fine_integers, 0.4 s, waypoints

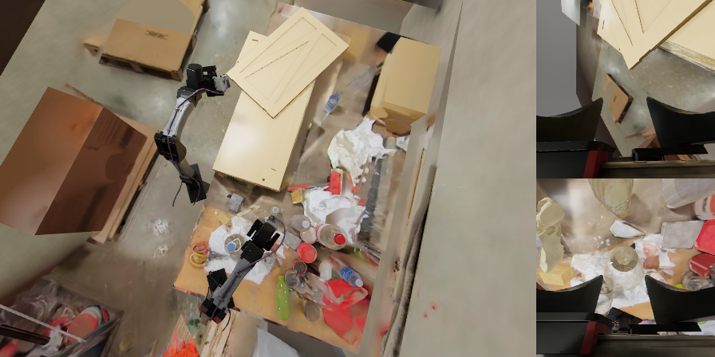R 299 -89 137, 28 21 -94, 60 -80 0, 84. L 305 754 256, 63 55 -55, -3 -69 -72, 87. Camera 362 9 1239, 5 16 -99, 95 -31 0
29895,-8904,13685,-28327,-9484,-5145,8378,30512,75440,25643,-22323,3714,-7839,8700

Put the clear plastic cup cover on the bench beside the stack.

30347,-7064,23302,-27915,-9323,-5954,7244,30546,75482,25663,-22347,3685,-7737,8700
